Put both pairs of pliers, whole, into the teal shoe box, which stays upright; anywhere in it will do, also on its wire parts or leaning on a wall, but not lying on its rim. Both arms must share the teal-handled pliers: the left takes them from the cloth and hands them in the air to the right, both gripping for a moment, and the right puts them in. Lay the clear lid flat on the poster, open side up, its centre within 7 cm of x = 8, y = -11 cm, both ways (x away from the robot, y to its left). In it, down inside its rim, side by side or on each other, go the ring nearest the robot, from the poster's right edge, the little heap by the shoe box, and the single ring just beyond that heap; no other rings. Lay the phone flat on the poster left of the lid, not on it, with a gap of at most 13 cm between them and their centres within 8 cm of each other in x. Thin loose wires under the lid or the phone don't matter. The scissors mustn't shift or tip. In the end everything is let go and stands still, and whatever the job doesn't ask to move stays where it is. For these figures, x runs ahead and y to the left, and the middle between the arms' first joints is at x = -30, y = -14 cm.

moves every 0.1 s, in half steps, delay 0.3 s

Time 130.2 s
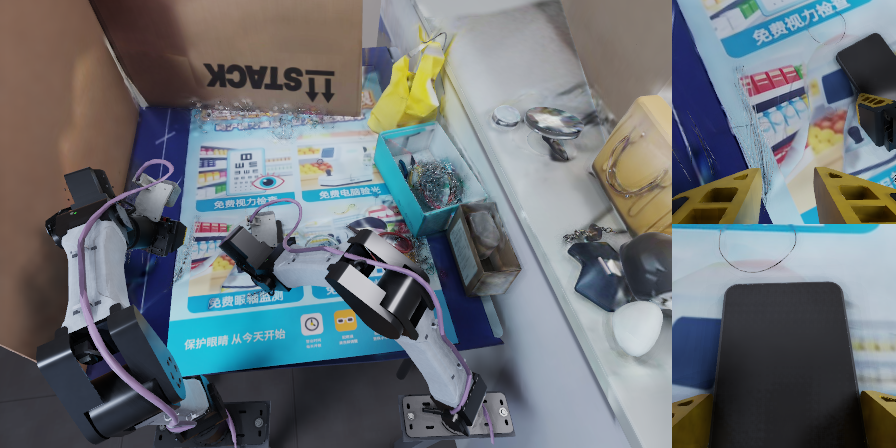C556 R466711367487567573598498519076 L423673356518580557596499471027

R502516498 L502496498
R502516498
R502516498 L500496500
R502516496
R504516498 L500496500
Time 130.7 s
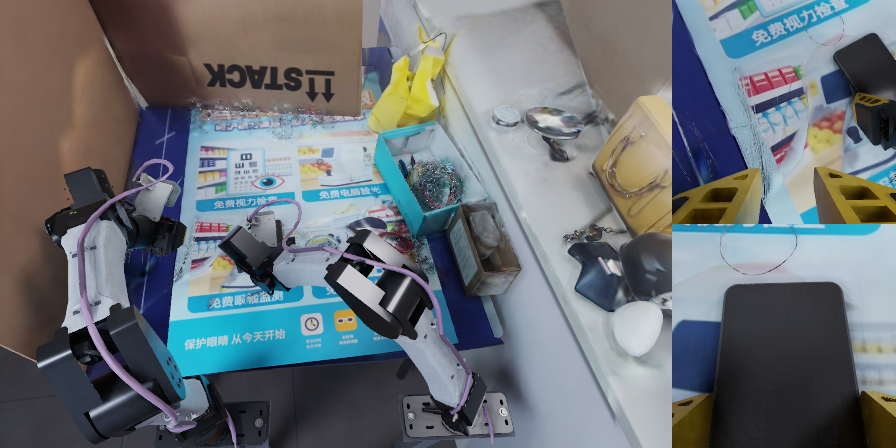C556 R465711367487566574598499519076 L423672356518580557596499471027

R502516498 L500496500
R502516496 L500496500
R504516498
R504516498
R504516496
R504516496
R504516498
R504516498
R504516496496500498520
R504516498496500498520
R504516498496500498518
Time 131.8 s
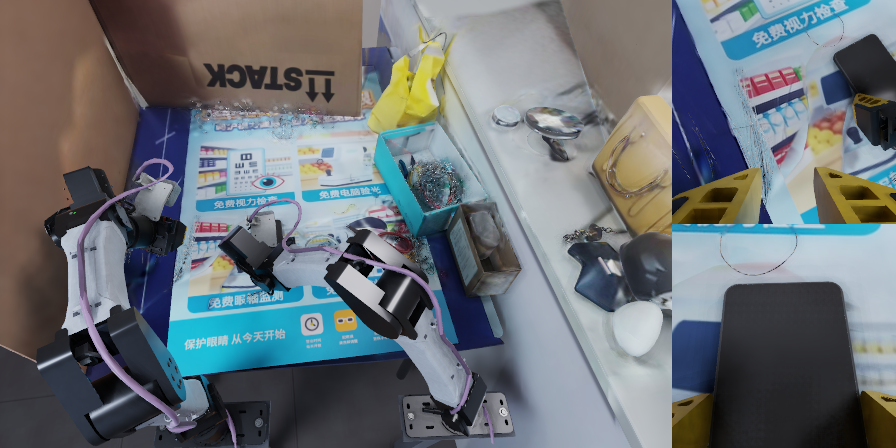C556 R465711367487566574598499519076 L423672356518580558596499471027

R504516496
R504514496
R504514496
R503486492
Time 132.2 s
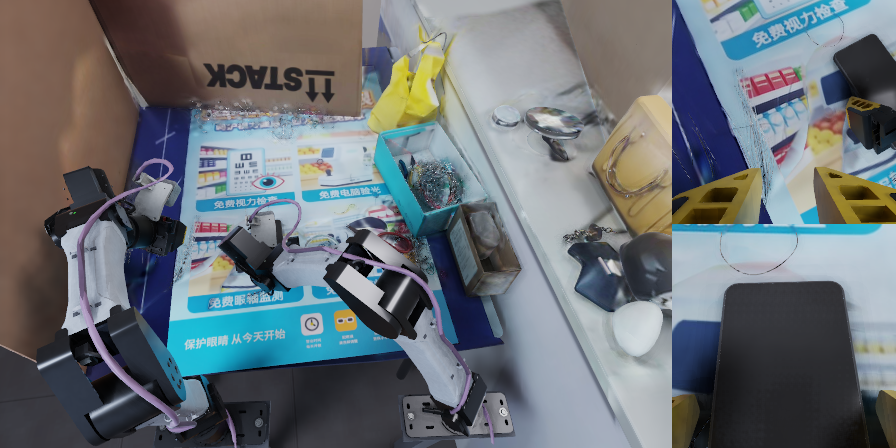C556 R465712367487566574598499519094 L423672356518580558596499471027

R505458490
R510416477494498498500
R517376466492498499500
R530346451484494499500
R539340443478492498500
R540396451478494496500
R537460459481494490500
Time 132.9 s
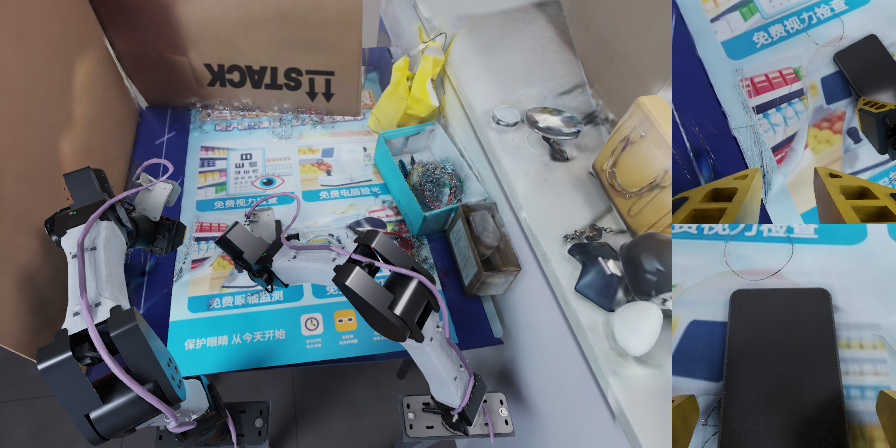C556 R466699364487568572598498519094 L423672356518580558596499471027

R530508469483496487500
R524522476485498489500
R519514482489498493500
R515510485492498495500
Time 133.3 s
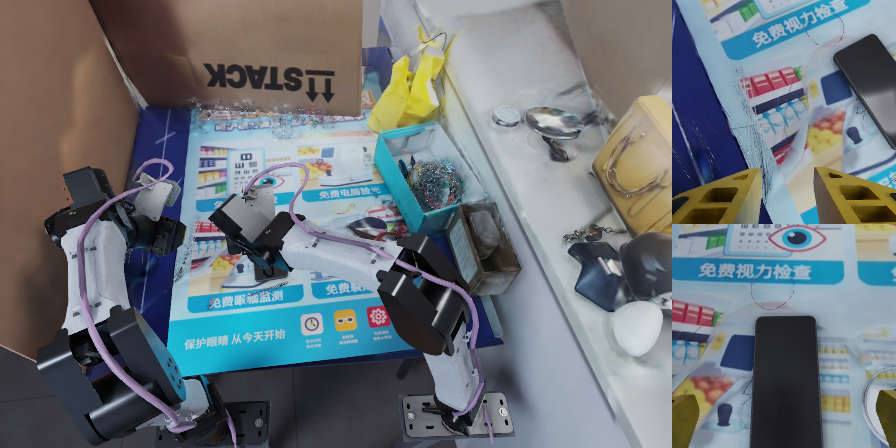C556 R469684360484571568598501522094 L423672356518580558596499471027

R513508487492498495500
R513508487494498495500
R513508489494498495500
R513506489494498497500
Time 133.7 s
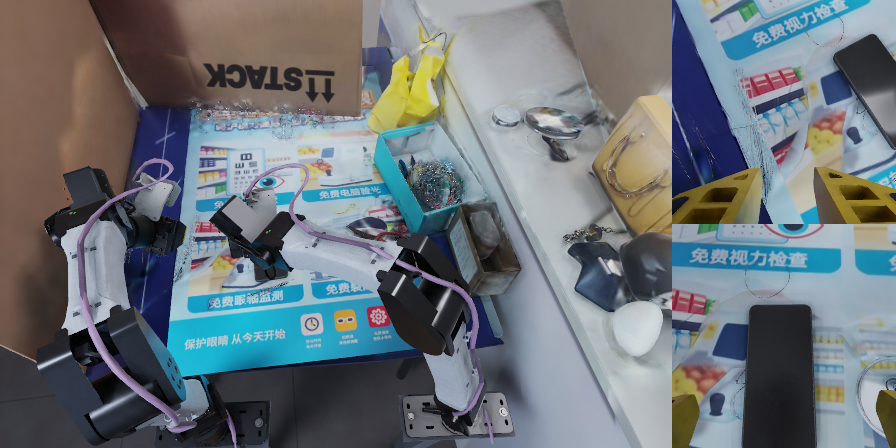C556 R469685359485573567598500522094 L423672356518580558596499471027

R513506489494498497500
R513506489494498497500
R513506489494498497500
R513506489494498497500
R513506489494500497500
R511502493
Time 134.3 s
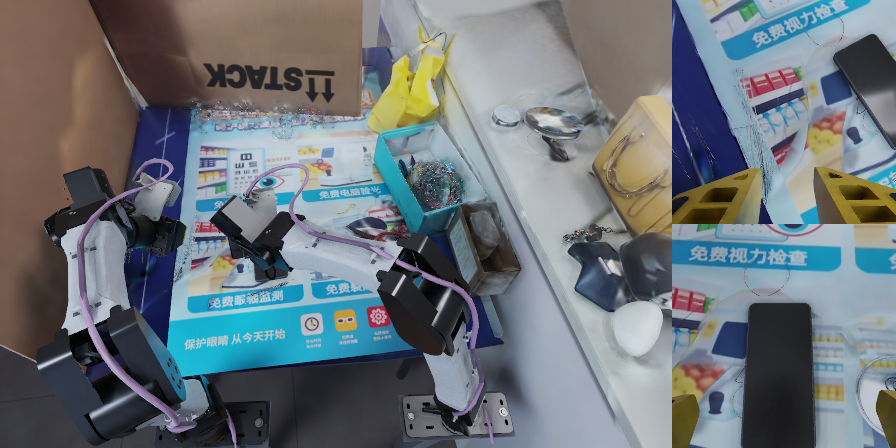C556 R469685359485573567598500522094 L423672356518580558596499471027

R508496497
R506494500
R504492500
R504492500
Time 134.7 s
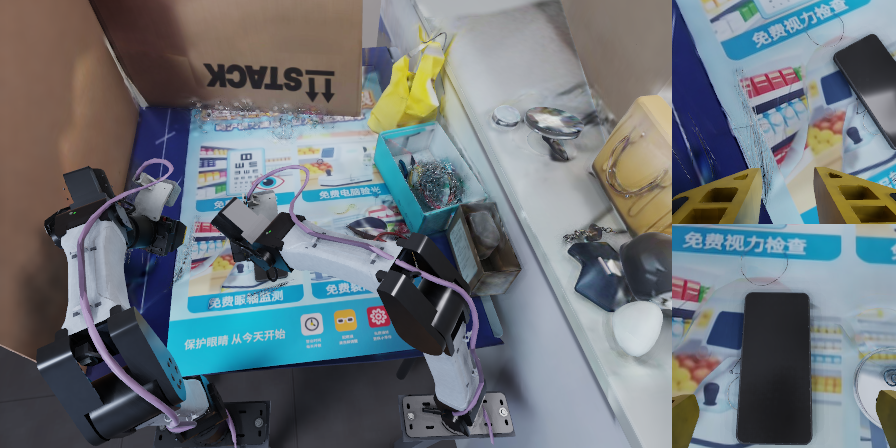C556 R470687358486575565597498523094 L423672356518580558596499471027

R504492502
R504492502
R504492502
R504492502
R504492502
R504492500
R502492500
R502492500
R502494500
R502494500
R502494500
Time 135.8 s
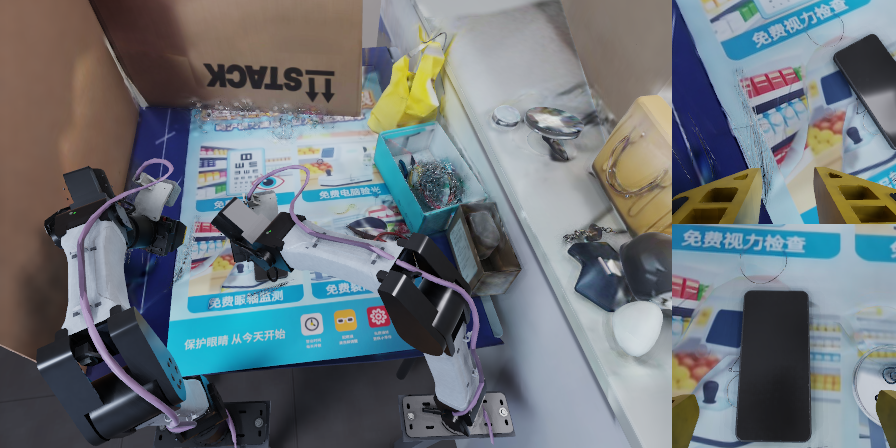C556 R470687358486575564597499523094 L423672356518580558596499471027

R502496500
hold
hold
hold
hold
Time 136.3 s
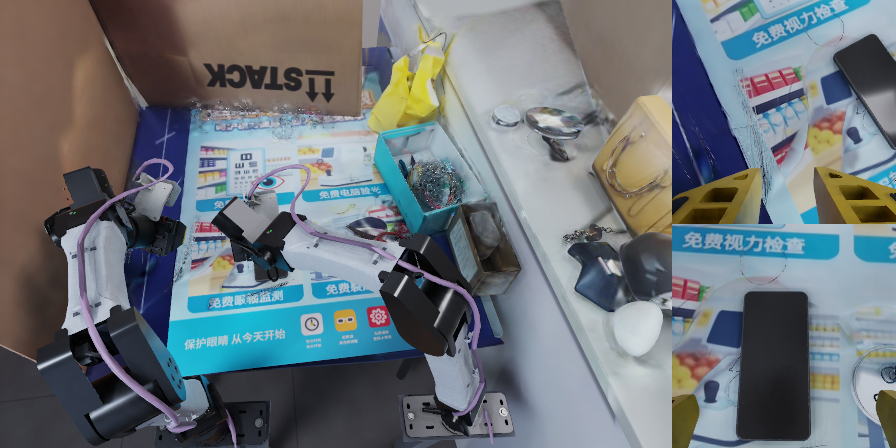C556 R471686358486575564597499523094 L423672356518580558596499471027

done
